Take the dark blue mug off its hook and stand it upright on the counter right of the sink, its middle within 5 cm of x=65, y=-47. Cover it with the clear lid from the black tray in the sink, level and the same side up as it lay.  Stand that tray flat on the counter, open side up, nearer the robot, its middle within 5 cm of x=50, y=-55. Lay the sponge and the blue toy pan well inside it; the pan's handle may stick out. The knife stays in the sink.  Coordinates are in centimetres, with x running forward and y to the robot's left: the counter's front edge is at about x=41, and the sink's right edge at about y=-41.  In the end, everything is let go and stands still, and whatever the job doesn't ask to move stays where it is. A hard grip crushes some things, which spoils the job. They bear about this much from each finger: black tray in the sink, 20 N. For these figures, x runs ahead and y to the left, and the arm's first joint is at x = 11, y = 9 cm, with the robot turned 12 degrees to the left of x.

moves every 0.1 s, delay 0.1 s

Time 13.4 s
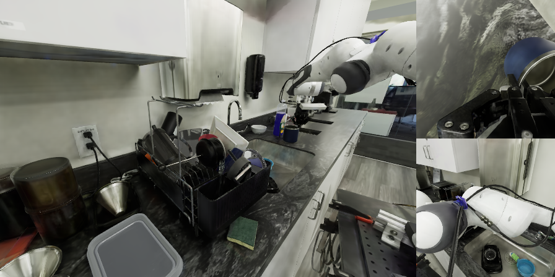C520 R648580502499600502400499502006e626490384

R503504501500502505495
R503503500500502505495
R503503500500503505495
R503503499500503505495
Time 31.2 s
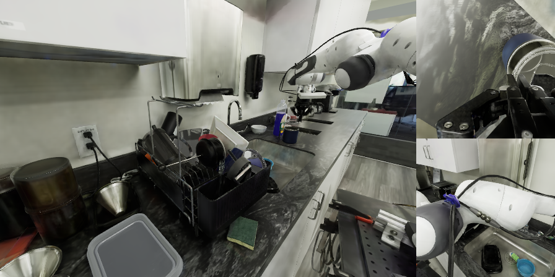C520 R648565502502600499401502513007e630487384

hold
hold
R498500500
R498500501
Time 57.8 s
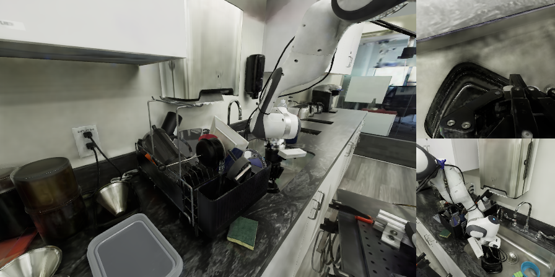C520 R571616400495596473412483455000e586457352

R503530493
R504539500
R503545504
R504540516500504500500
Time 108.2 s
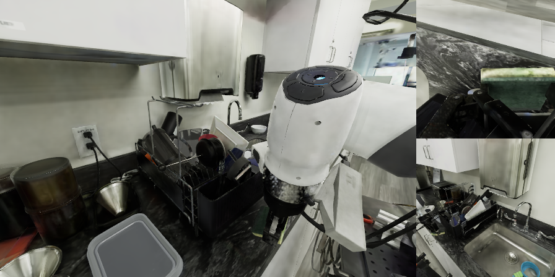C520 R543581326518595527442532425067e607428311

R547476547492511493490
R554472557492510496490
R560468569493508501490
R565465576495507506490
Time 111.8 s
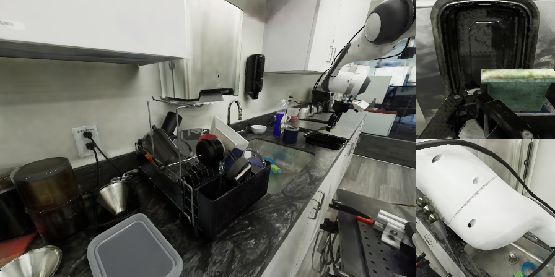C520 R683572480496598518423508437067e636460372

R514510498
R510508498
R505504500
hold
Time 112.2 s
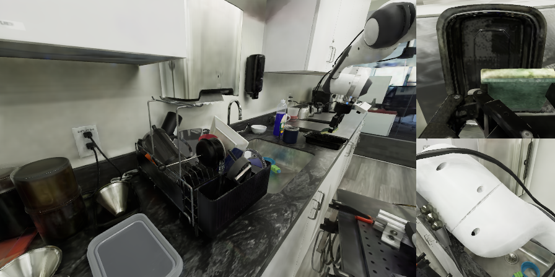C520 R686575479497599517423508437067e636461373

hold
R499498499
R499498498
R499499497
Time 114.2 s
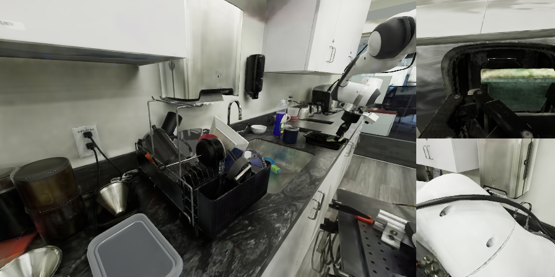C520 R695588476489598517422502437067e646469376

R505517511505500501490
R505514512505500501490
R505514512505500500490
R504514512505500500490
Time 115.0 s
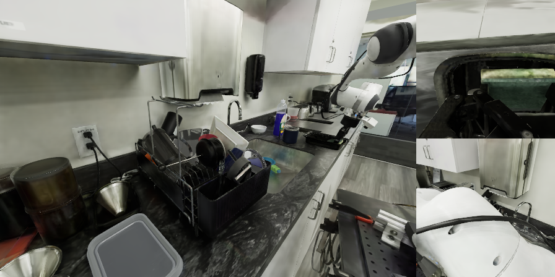C520 R695593476488598518422502437067e647472377

R505507511504500500490
R504506511504500500490
R504506510504500500490
R504506508504500500490
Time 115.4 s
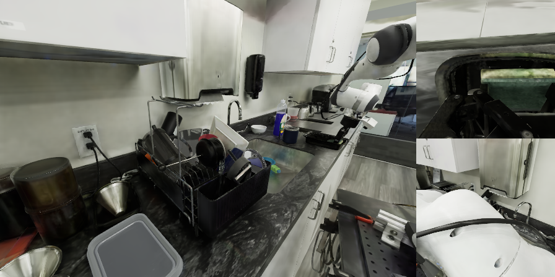C520 R696593477488597519422503437067e647473377

R503505506
R502503503
hold
R499498501
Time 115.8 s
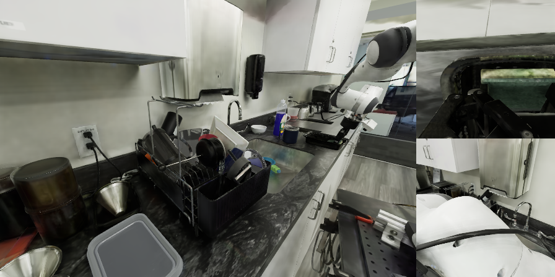C520 R697595479488597522422505437067e648474378

R499498500
R499498499
R499499498
R499499498
R499499498
R499499498
R499499498
R499499498
R499499498499500500520
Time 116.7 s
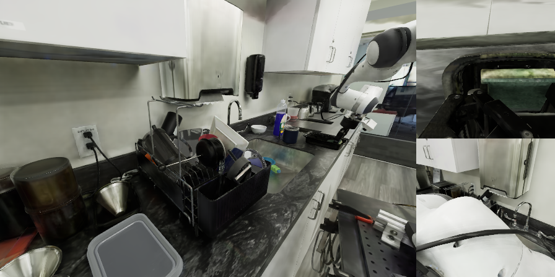C520 R697595479488597522422505437067e648474378

R499499498499500500520
R499499498499500500520
R499499498499500500512
R499499498
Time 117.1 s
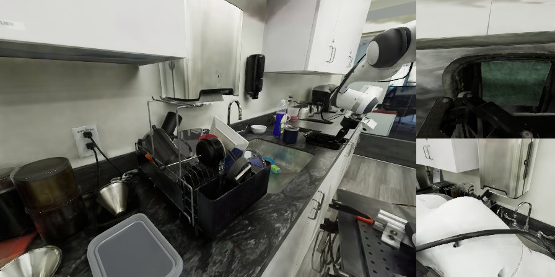C520 R697595479488597522422505437087e648474378

R499499498
R499499498
R499499498
R500499498
R500499497
R500499497
R500500497
R499491499498500499500
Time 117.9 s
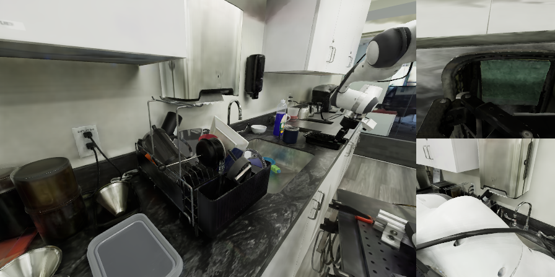C520 R697595479488597522422505437086e647474378

R497482501496500497500
R492466503494501495500
R486453506492501493500
R470447505491502492500
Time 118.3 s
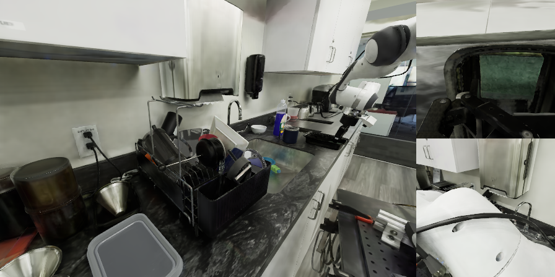C520 R694585479493599515423504437086e642470376

R457445503491503492500
R437461494493507495493
R423477484494510497493
R415491474495512499487
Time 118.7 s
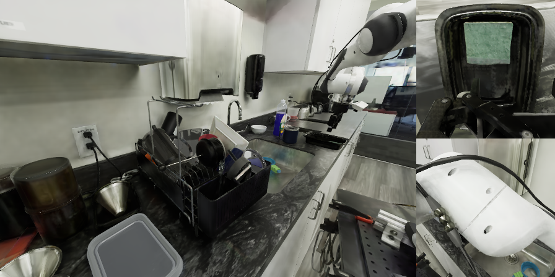C520 R679573479498600508420504440079e632463373

R412498468496513499492
R412500469498514499483
R414501471499514499489
R416509477500514499492
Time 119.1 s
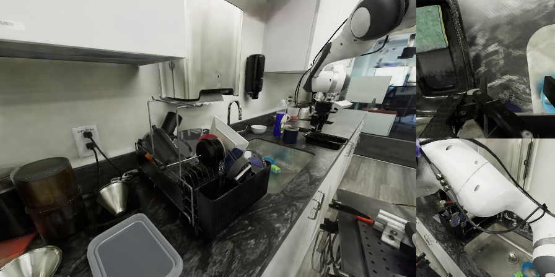C520 R651573471499600502413500451060e619456367

R419517482500513499500
R426529491501513499500
R430539498501513498500
R434549506501512499500
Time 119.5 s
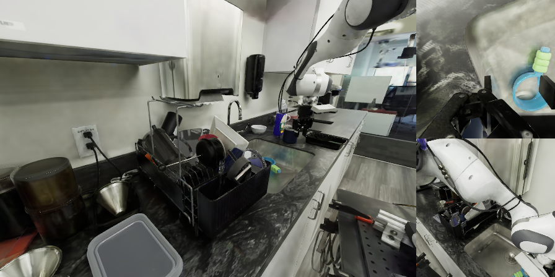C520 R626579464499600499407499462060e608454363

R436556512502512499500
R444563518502510499500
R451567524503508499500
R462568529503506500500
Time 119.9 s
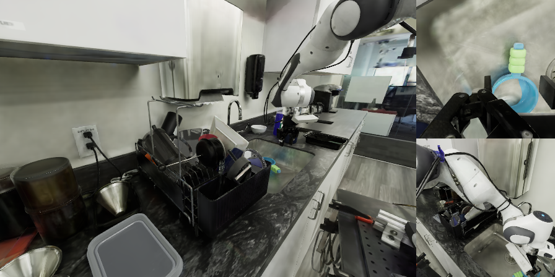C520 R606596462500600496404499472060e600463366

R472569532503504500500
R481559531504502500500
R486550530504502501500
R490534526504501502500
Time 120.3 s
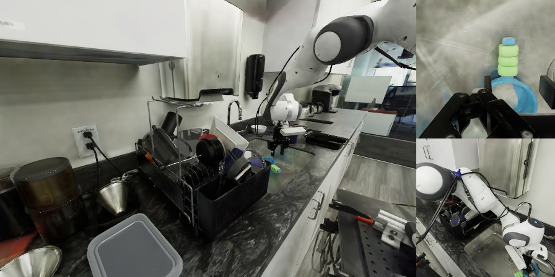C520 R601611465502600496404501473060e596474370

R493521523504502502500
R494512521504502503500
R494508519503502503500
R494507517503501503500
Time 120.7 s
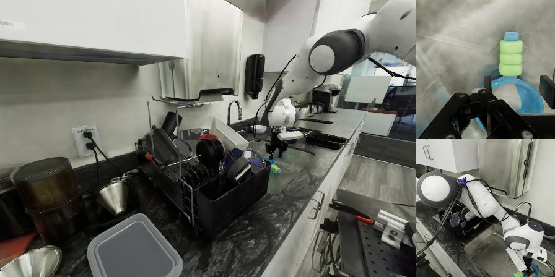C520 R601613467502600497404501474060e596478372

R494508515503501502500
R495509512502501502500
R497508508
R498505505
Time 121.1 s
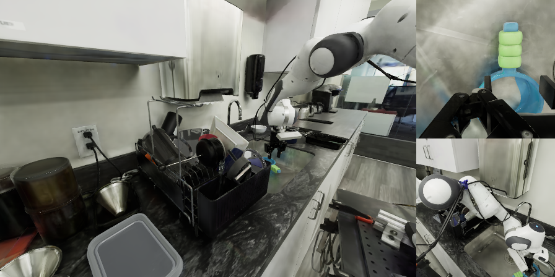C520 R600615470500600499403499475060e597480373

R499502503
hold
R499497499
R500497498
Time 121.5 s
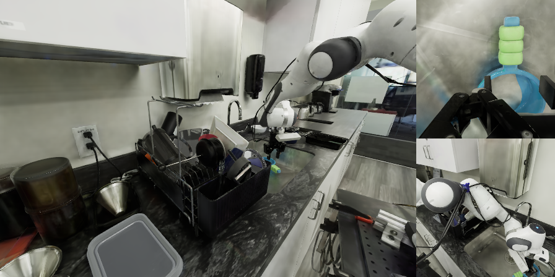C520 R599616471499600500403499475060e597482374

R501498497
R501498497
R501498497
R501498497
R501498497
R501498497
R503503483501499500500
R506508470503499500500
R505508469
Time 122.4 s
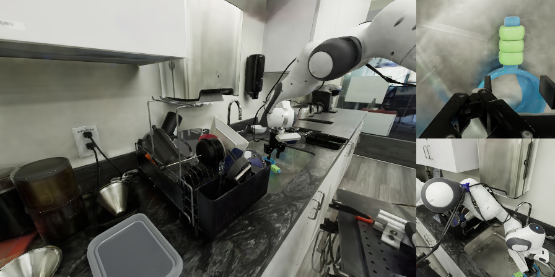C520 R600617469500600501403500476060e597481374

R503516473
R500521482
R500523490
R500525496
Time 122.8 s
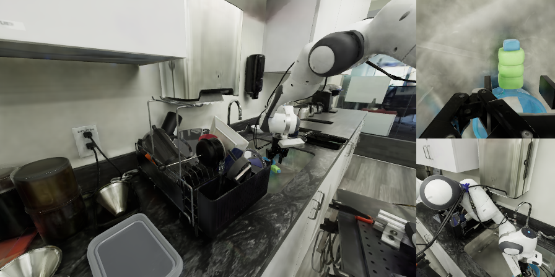C520 R600623462500600502403500476060e596480373

R502527500
R502528503
R502522505
R501515508501497501500
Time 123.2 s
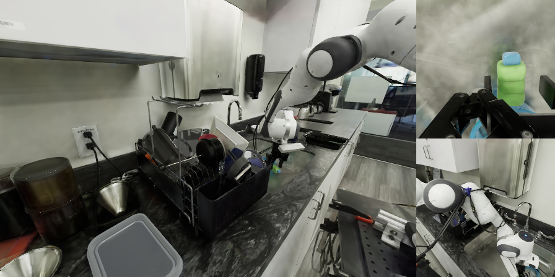C520 R601628460500600501403501476060e595483374

R500509509501497501500
R499506509501497502500
R499505508501497501460
R499506507501498501460
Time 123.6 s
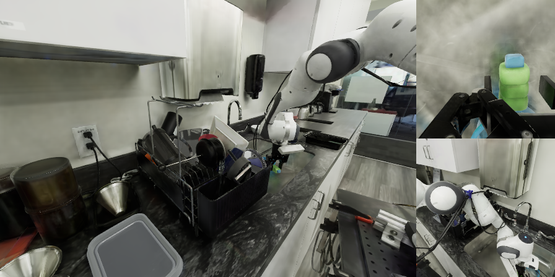C520 R601629461500600502403500475057e596484374

R500506506501498501460
R500505504501499501460
R500504503500499500463
R500502501500500500468
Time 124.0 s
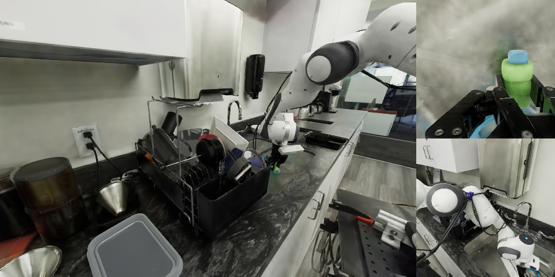C520 R601630463499600502403499474033e596485375

R500502500500500500468
R500502499500500500468
R500502498
R500501498
R500501498
R500501498
R503486497
R507471496
R510456495
R514442494
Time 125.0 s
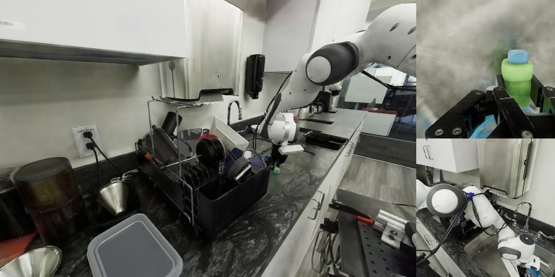C520 R601628464499600503404500474033e597484375

R511447492
R507459487
R503472484497500499490
R502482483496499499490
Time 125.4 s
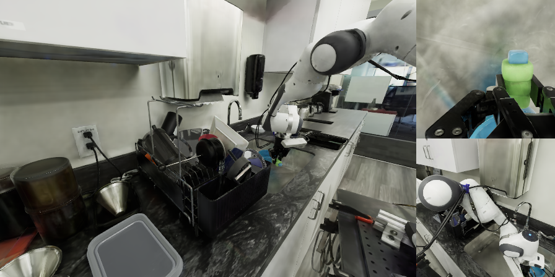C520 R604619466497600506403499474033e598478373

R503485485496499498490
R503485487497499498490
R503485490
R501487493
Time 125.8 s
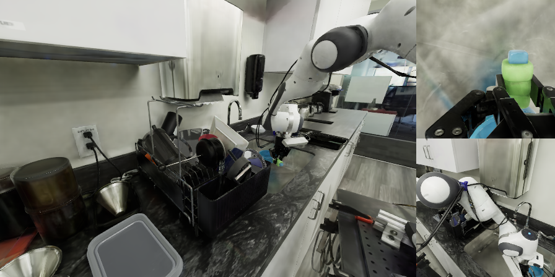C520 R604617463499600503404500473033e597476372

R501492495
R501497498
hold
R500503502
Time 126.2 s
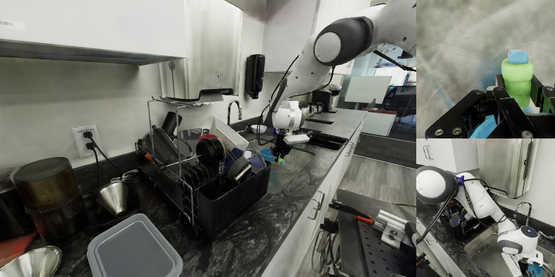C520 R604614461499600502404499473033e597473371

R500504503
R499503503
R499503503
R499503503
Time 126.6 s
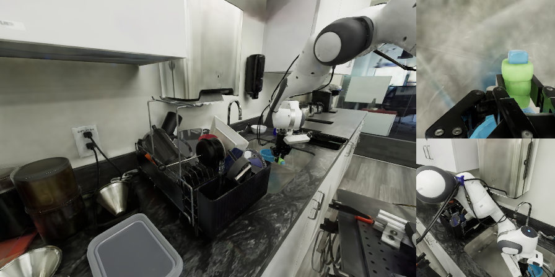C520 R604614461499600502404500474033e597473371

R499503503
R499503503
R499503503
R499502504
R499502504
R499501504
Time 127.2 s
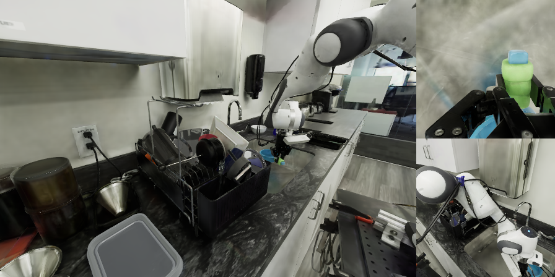C520 R604615461499600502404500474033e597473371

R500501503
R500500502
hold
hold
